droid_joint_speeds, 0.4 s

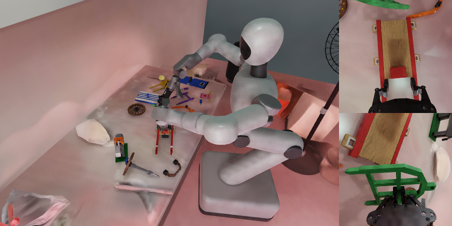R joints 94 51 -115 -92 9 -3 26, 534 -118 100, 44 50 -75, 62 44 66, 7. L joints -101 36 122 -80 -60 18 -49, 475 96 99, 2 -50 -87, -100 -4 0, 48. Camera 349 975 1016, 8 -74 -66, -99 -11 0

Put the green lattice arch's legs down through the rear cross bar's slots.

[-0.17, 0.19, 0.01, 0.04, -0.33, -0.62, -0.62, 1.00, 0.00, 0.00, 0.00, 0.00, 0.00, 0.00, 0.00, 0.32]
